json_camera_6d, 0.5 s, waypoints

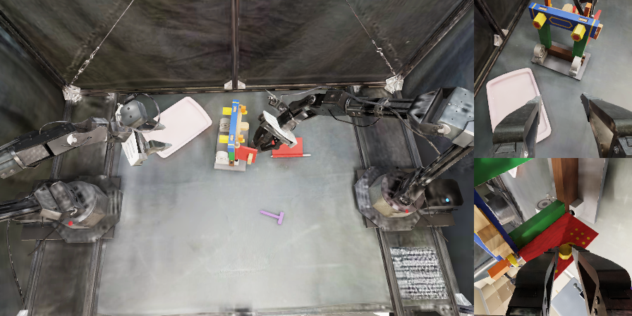R 54 -28 829, -72 53 45, 68 41 61, 14. L -193 -58 732, 71 -4 71, 37 87 -32, 50. Camera 869, 1 -35 -94
{"right": {"position": [0.054, -0.028, 0.829], "rotation": [-0.134, -0.743, 0.656, 0.679, 0.413, 0.607], "gripper": 0.014}, "left": {"position": [-0.193, -0.058, 0.732], "rotation": [0.606, -0.484, -0.631, 0.365, 0.874, -0.320], "gripper": 0.050}}

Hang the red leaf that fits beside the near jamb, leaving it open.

{"right": {"position": [0.055, -0.026, 0.829], "rotation": [-0.108, -0.729, 0.676, 0.686, 0.438, 0.581], "gripper": 0.000}, "left": {"position": [-0.193, -0.058, 0.732], "rotation": [0.606, -0.484, -0.631, 0.364, 0.874, -0.321], "gripper": 0.050}}
